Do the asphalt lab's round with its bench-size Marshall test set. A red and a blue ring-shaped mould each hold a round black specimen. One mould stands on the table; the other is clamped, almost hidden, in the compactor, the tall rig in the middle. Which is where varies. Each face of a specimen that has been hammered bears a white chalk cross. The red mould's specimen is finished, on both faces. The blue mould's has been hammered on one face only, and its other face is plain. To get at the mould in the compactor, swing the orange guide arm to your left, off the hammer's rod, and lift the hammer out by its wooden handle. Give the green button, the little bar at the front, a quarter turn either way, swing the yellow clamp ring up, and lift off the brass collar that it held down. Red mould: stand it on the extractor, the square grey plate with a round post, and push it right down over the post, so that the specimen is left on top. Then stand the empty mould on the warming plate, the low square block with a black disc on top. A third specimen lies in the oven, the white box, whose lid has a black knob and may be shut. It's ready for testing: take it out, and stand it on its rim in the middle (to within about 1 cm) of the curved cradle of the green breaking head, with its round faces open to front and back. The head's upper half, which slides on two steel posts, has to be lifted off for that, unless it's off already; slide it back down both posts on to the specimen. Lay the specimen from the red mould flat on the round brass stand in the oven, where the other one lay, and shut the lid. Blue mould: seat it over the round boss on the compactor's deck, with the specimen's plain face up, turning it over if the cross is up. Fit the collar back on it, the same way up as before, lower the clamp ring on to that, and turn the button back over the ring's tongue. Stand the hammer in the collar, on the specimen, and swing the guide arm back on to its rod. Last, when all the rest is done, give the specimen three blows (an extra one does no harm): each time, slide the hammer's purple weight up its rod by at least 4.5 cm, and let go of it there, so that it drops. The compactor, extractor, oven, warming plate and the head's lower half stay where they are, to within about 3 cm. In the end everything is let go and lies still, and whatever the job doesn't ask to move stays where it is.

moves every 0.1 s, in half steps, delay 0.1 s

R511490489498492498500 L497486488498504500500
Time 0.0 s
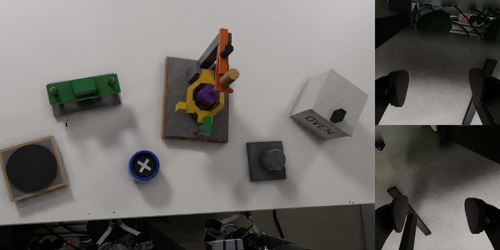C572 R586735221499599517406493534084e591628212 L513736213495600507402496482084e514631205

R515478479494486498500 L489474477498508498500
R530464457492478496500 L488458457498510498500
R537456442490474496500 L483450443494510498500
R541444438490470496500 L479436447496512498500
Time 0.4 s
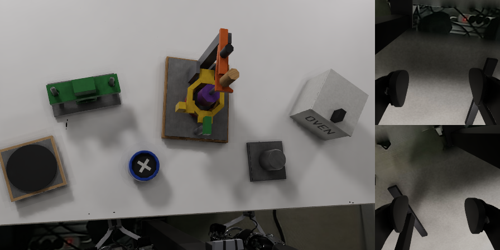C572 R590729216499599512403496523084e597625197 L512729209497600506401498486084e513627191

R547434438490466494500 L475424447498514496500
R553418441492466494500 L464410448500514498500e453432400
R557406445492468494500e582430424 L454400448500512500500e445422405
R560392459498476496500e588416430 L444384459502514502500
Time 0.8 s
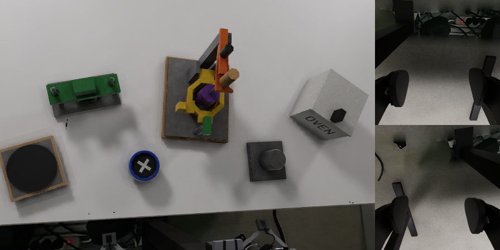C572 R599714207502600508400502502084e608614182 L507712203500600508400500494084e508615173

R561382473502482498500 L441374469506512500500
R561370483508488500500 L437366483510510500500
R561362491510490500500 L433362487510510502500
R556360507514488503500 L435362511516512503500
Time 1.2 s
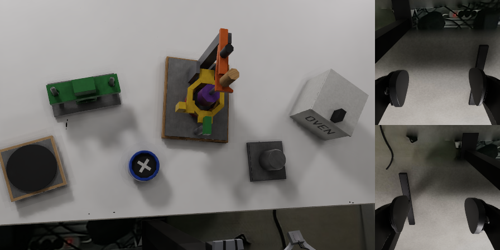C572 R610690206501599514400502493084e623596171 L497687201501599516400501499084e498597160

R551362523518488503500 L441364529520514501500
R544370550526486503500 L447374557526514501500
R537378566528486503500 L452382576530514501500
R530390588532488506500 L463398598532512500500e484482501
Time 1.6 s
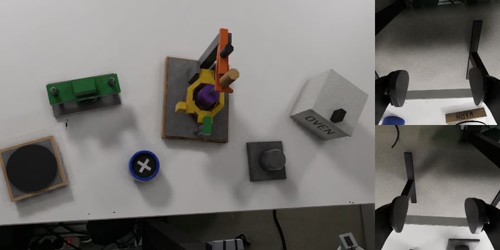C572 R620665216497595531401501487084e633577168 L487662212502594533400501506084e490583156

R525400601536492506500e506460496 L468410615532510500500e490518510
R520418619540502502500e485512487 L475432637534498504477
R522432633546516500500 L485448647530492503477
R511454643548524502500 L501468650524490503486
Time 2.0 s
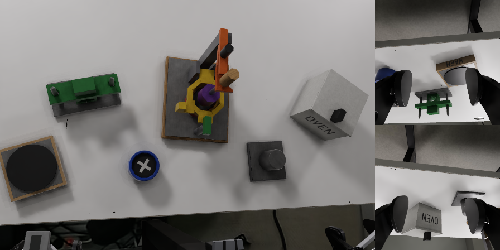C572 R624649238495584554401503487084e635574170 L482649234501587550400499504062e486588161

R509468649548528502500 L511482647522490503500e470616587
R499478638544526504500e472620533 L519492639518490501500e481616597
R496482622540524504500e466616540 L513494637518486501500
R496486590530520503500 L513494637518486501500
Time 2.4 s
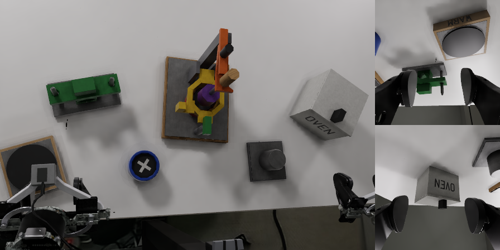C572 R627644263508565575400505506084e632589174 L484648258494581558400498493061e482607177

R491490564520512505500 L515494635516486499500
R492494540512506505500 L519492643518484499500
R495496528510504502500 L521492649518482499500
R497498516506502502500 L523494643518484499500
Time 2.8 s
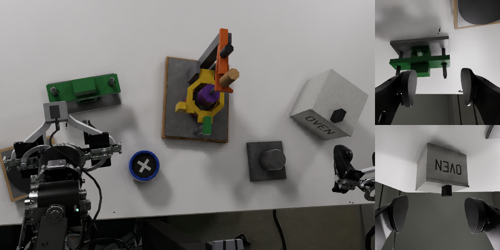C572 R627642272511558581401502512084e630598178 L486649283485576563402497481061e484621198

R496500508 L522492631518486499500
R496500504 L522508583510492498500
R494500502 L520520543506500498500
R494500502 L514528509
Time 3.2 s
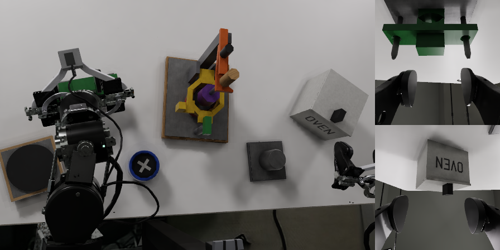C572 R627642272512557581401502513084e629599179 L489651300481571568403499474061e490627213

R496502502 L508526496496500498500
R496502502 L506518494
R496500500 L504510496
R496500500 L502504498
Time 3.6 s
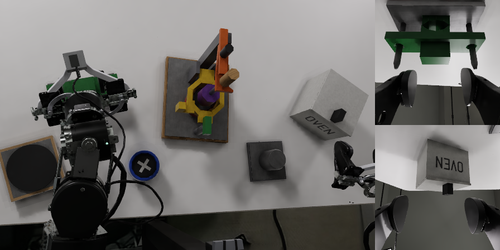C572 R627642273512557581401502513084e629600179 L490653300482572567403500474061e491628214

R496500500
R496500500
R496502500
R496502500
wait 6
L506518502
L508536502502500500500
L510538498
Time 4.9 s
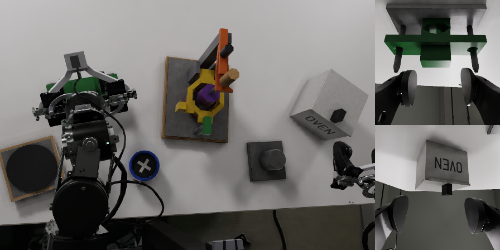C572 R626642272511557581401501513084e629600179 L490656301482571568403500474061e492628213

L508532496
L504522498
L502518498
L504512498500502498463
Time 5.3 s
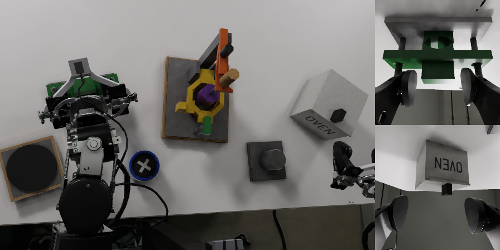C572 R626642272511557581401501513084e629600179 L490661300481571568404499474060e494629212

L506506498498502496463
L502502500500500498477
L502500500500500498485
L502500500500500498485
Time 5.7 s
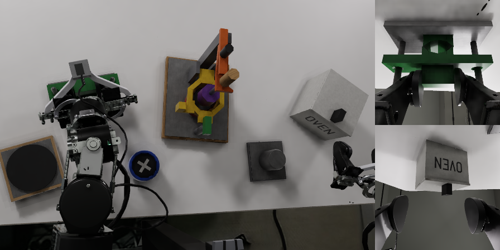C572 R626642272511557581401501513084e629600179 L491662300481571568403500474040e494629213

L502500500500500498484
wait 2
L494480508504498500490
L483458515508496504490
L483442511506498504490
L487426511506498504490
L488422509506498504490
L490424510506498504490
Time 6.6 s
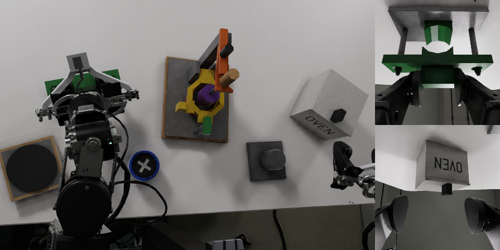C572 R626642272511557581401501513084e629600179 L491653300482572567404500473040e492628214

L490438510506500504490
L488452507506498504490
L488464505506498502490
L490470506
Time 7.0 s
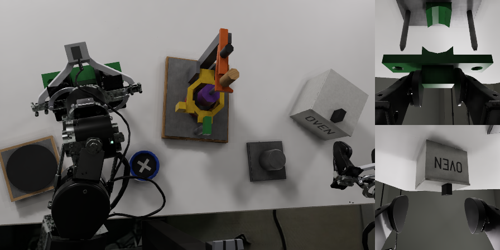C572 R626642272511557581401501513084e629600179 L491645300482571568403500474040e490627216

L488478505
L490484506
L490488506
L490488506
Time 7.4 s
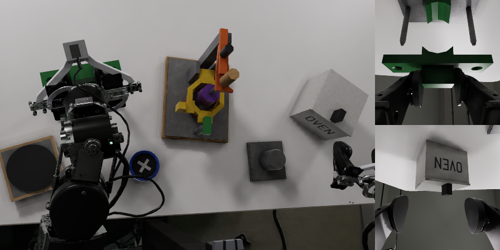C572 R626642272511557581401501513084e629600179 L491644300482571568403500474040e490627217

L490488506
L490488504
L490488504
L492490504
L494492504
L494492504
L494492504
L494494502
L496494502
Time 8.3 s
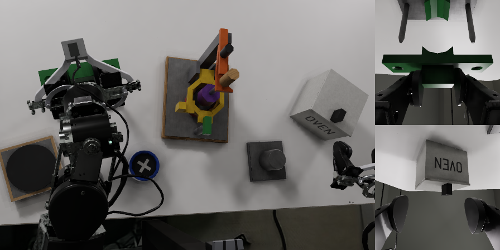C572 R626642272511557581401501513084e629600179 L490643301481570569404500474040e489627217

L498496500
L498498500
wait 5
L491496530488502499490
L485492557476506497490
L470510591488510497490
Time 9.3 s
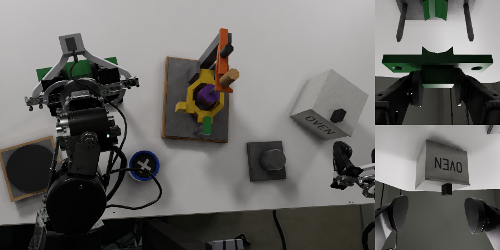C572 R626642272511557581401501513084e629600179 L489643304483576562403499475040e488626222

L461536602504512500490
L464580574508508502490
L477600555510506500490
L492594532504504498490
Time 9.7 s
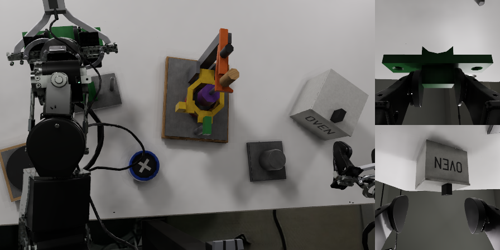C572 R626642272511557581401501513084e629600179 L480654321485570569402497481040e487624233

L503580516500504498490
L508554510
L510544504
L512532501
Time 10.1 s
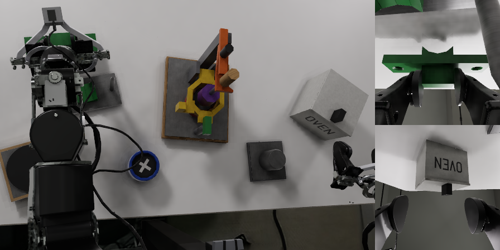C572 R626642272511557581401501513084e629600179 L478667323485570570402498481040e490624235

L514520501
L514510503
L514504503
L512502503
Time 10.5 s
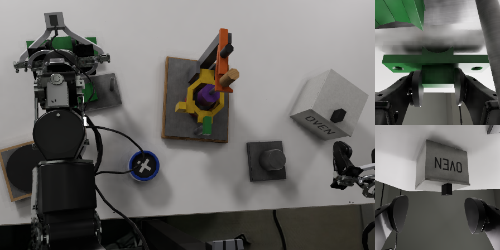C572 R626642272511557581401501513084e629600179 L479669323485571569402498482040e490625235

L510502502
L510502502
L510502502
L510502502
L510502502
L510502502
L508502502
L504502500
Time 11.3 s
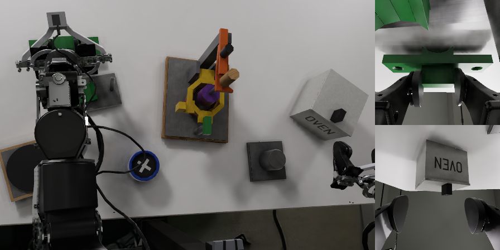C572 R626642272511557581401501513084e629600179 L480669323486570570402498482040e491625235

hold
hold
L502502498498500500521
L502502500498500500521
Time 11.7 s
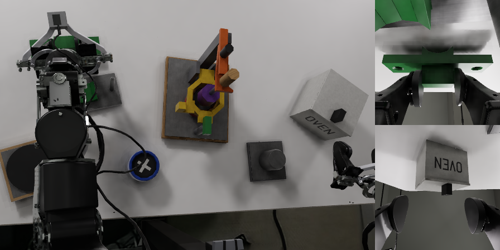C572 R626642272511557581401501513084e629600179 L480669323486570570402498482044e491625236

L502502498498500500516
hold
L502504496
L502506496
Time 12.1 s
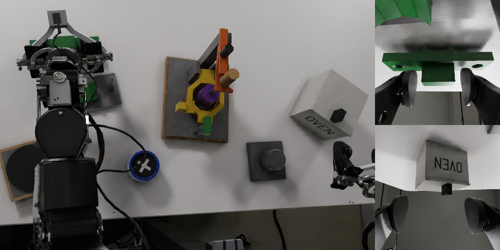C572 R626642272511557581401501513084e628601179 L480668324486570570402498482059e491625236

L502506496
R497500512510508496460 L501486488
R495502522520516493460 L499470480496498500500
R484508535534528492466 L495466482
R482510547545536490485 L489474483
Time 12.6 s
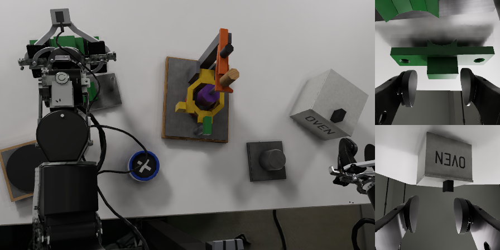C572 R626642276523544587403506523042e621606180 L481664322487571569401498483059e490625234

R474512547542534494494 L491484486
R476510543536530496500 L495488488
R483508529524520497500 L492496490
R487508519516512499500 L492500492
